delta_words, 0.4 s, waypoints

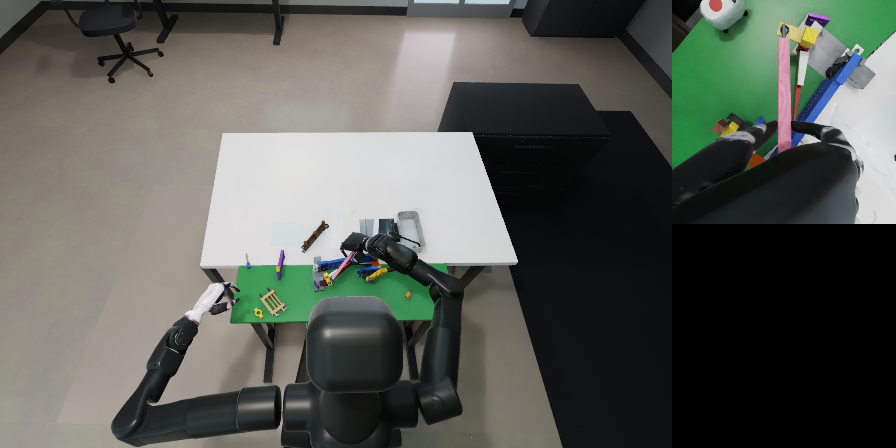R 53 1109 588, -13 98 -11, -72 -1 70, 11, tips 3 95 165, 2 129 183, -10 96 122, -27 101 119, -48 106 117. L -322 1080 434, 77 59 24, -1 -36 93, 19, tips -4 104 163, -3 145 171, 7 110 114, 24 113 115, 42 111 114. Camera 1249, 1 83 56, 100 -1 0

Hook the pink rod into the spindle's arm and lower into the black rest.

R right 8 down 11 near 9 tipnear 4 cw 2 tipleft 3 close 11t500500500i500500500 L right 0 tipaway 0 open 5
